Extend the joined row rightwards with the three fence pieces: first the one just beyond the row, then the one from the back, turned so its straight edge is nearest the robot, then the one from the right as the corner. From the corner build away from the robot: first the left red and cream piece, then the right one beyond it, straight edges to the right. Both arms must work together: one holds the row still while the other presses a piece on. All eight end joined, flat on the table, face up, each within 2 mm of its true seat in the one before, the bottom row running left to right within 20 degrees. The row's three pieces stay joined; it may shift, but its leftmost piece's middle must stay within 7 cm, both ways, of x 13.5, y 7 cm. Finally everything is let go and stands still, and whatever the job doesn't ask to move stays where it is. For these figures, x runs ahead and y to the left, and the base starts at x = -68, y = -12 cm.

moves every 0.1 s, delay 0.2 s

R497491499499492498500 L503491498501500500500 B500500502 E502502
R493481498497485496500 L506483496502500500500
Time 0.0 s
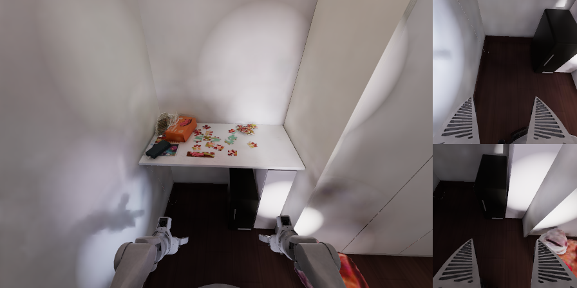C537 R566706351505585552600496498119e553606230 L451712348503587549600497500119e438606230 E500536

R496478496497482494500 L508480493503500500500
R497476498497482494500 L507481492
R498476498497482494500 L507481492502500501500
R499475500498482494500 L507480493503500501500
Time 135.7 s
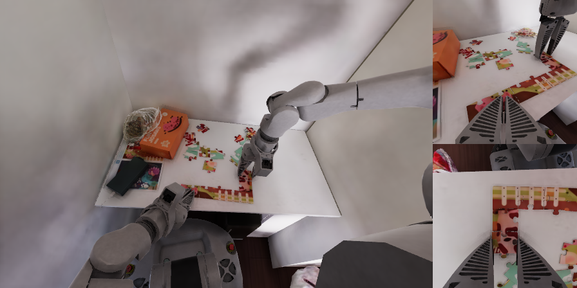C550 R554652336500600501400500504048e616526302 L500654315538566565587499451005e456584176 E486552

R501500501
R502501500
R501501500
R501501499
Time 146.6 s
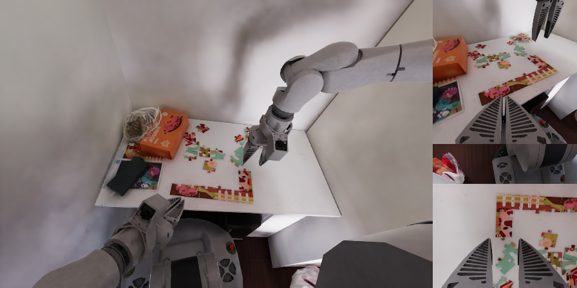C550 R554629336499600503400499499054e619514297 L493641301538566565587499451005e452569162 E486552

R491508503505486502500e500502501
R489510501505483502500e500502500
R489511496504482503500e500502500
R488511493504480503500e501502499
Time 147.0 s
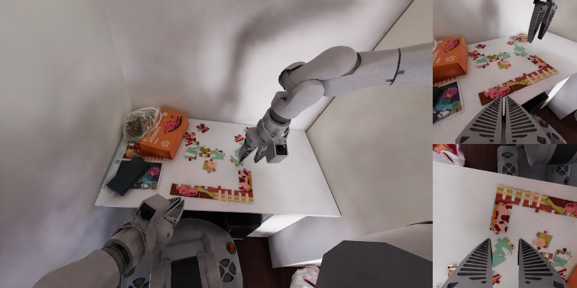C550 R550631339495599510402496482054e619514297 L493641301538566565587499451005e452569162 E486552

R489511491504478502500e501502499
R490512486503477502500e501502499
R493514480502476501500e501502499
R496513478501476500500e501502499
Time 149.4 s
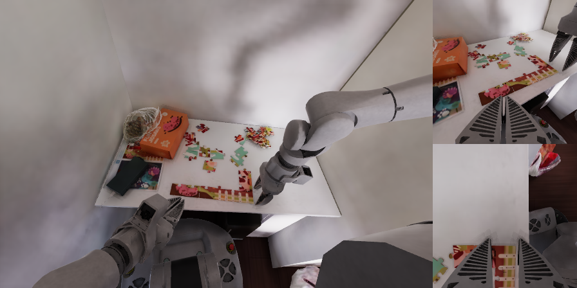C550 R563650316498600499497499400054e621518295 L493641301538566565587499451005e452569162 E486552

R501500502
hold
hold
hold
R500501501500500500495
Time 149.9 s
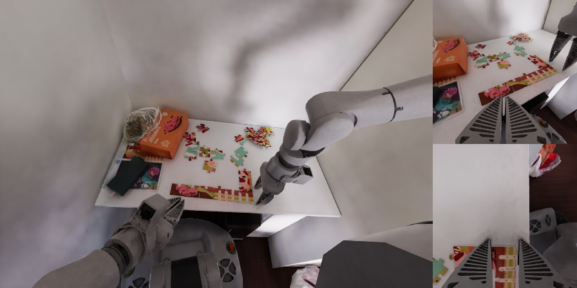C550 R564650316499600500497500400054e621518295 L493641301538566565587499451005e452569162 E486552

R500502501500500500495
R500503500500500500495
R500503500500500500495
R499503501501500500495
R499503502501500500495
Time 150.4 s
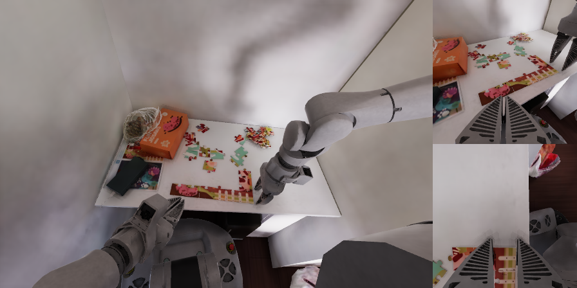C550 R564650316499600499496499400047e621518295 L493641301538566565587499451005e452569162 E486552

R499503499500500500495
R499503499499500500495
R500502499499500500495e502504497
R499502498499500501495e502505496
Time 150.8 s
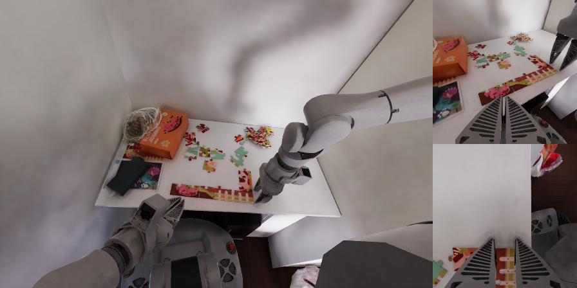C550 R564651316499600500497500400039e620519295 L493641301538566565587499451005e452569162 E486552

R500503497500500500495
R499502498500500500495
R499502497499500500495
R500501498499500500495
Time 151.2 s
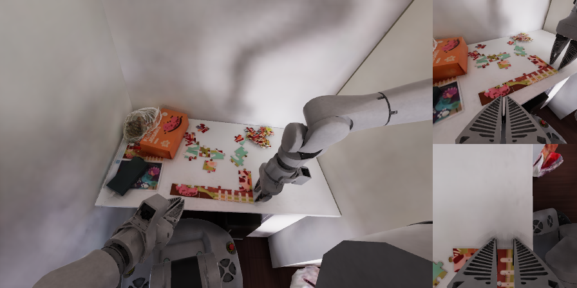C550 R564652317499600501497501400032e621520295 L493641301538566565587499451005e452569162 E486552

R500501498499500500495
R499501499500500501495
hold
hold
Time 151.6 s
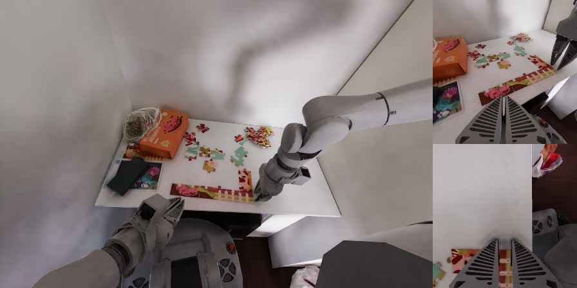C550 R564652316499600500497500400024e620520295 L493641301538566565587499451005e452569162 E486552

hold
hold
hold
hold
hold
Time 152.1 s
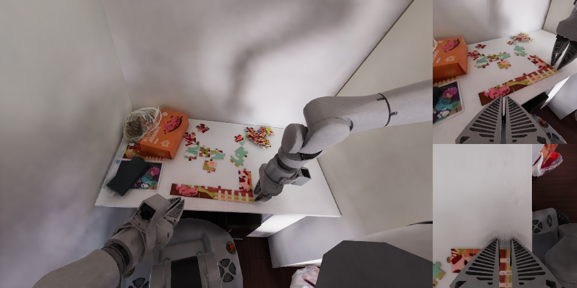C550 R564652316499600500497500400022e621520295 L493641301538566565587499451005e452569162 E486552

R499500500
hold
R498500501
R497500501
R498500501
hold
R499500501
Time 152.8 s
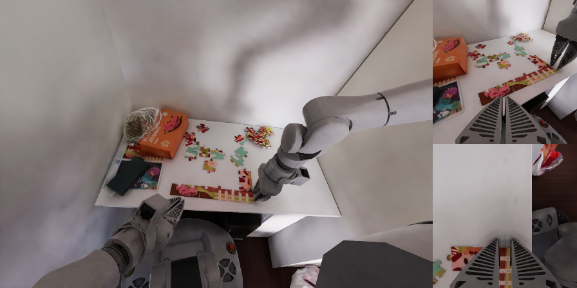C550 R563652316498600500497500400022e620521295 L493641301538566565587499451005e452569162 E486552

R499500502
R500501502
R500500502
R499500502
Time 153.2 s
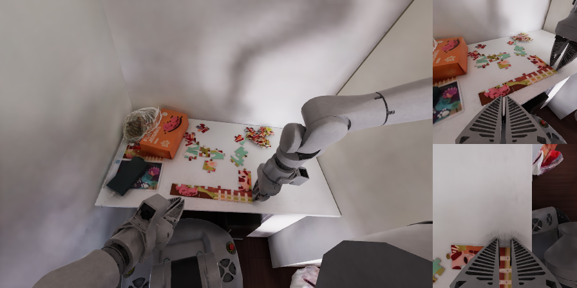C550 R562652316498600500497500400022e620521296 L493641301538566565587499451005e452569162 E486552

hold
R502501501
R502500501
R502500502
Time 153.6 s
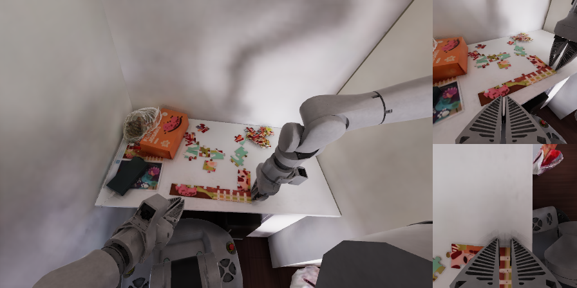C550 R561652316498600500497500400022e620521297 L493641301538566565587499451005e452569162 E486552

R502500502
R502500502
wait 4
R501500500
R502499500
R502497500
R501496499
